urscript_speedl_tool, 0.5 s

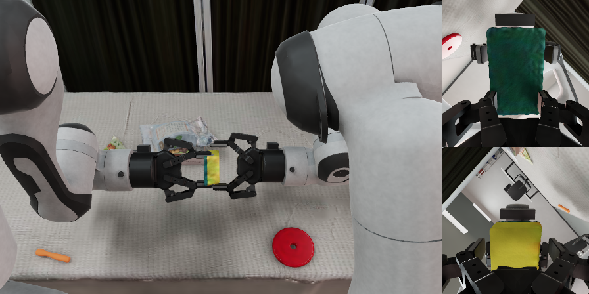R -17 683 505, -100 -3 -1, -1 72 -69, 85. L -30 646 467, 100 0 1, -1 -72 69, 47. Camera 837, 0 77 63, 100 0 0

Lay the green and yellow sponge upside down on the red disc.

speedl(in_tool([0.000, 0.000, -0.012, 0.00, -0.01, 0.00]), a=5) # right
rq_move(195) # right
speedl(in_tool([0.000, -0.001, 0.000, 0.00, 0.00, -0.01]), a=5) # left
rq_move(233) # left
